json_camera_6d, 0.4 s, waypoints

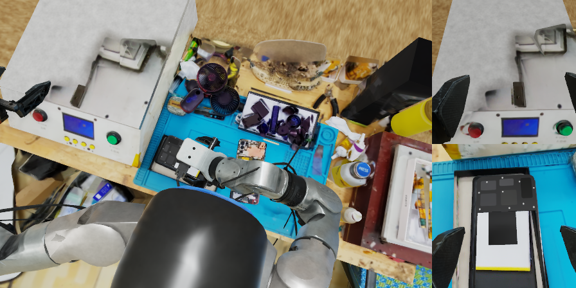R -62 31 655, -62 -18 76, 44 -88 15, 82. L -330 -111 465, 28 -68 68, 94 33 -6, 82. Camera 702, 0 -19 -98
{"right": {"position": [-0.062, 0.031, 0.655], "rotation": [-0.647, -0.432, -0.628, 0.443, -0.884, 0.152], "gripper": 0.082}, "left": {"position": [-0.330, -0.111, 0.465], "rotation": [0.181, -0.655, -0.733, 0.943, 0.328, -0.061], "gripper": 0.082}}

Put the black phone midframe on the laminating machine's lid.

{"right": {"position": [-0.068, 0.030, 0.650], "rotation": [-0.649, -0.402, -0.646, 0.423, -0.896, 0.133], "gripper": 0.082}, "left": {"position": [-0.330, -0.111, 0.465], "rotation": [0.178, -0.654, -0.735, 0.942, 0.329, -0.064], "gripper": 0.082}}
